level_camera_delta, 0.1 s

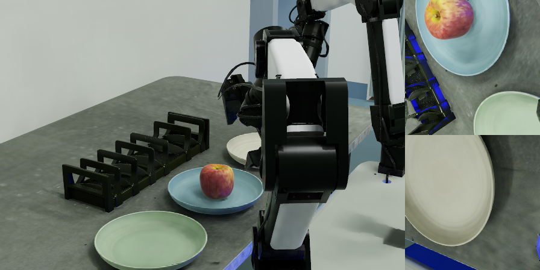R 235 445 1457, -31 81 -50, 46 59 67, 88. L 65 384 970, -26 79 56, 34 62 -71, 87. Camera 573, 0 36 93, 100 0 0

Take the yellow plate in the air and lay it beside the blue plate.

done
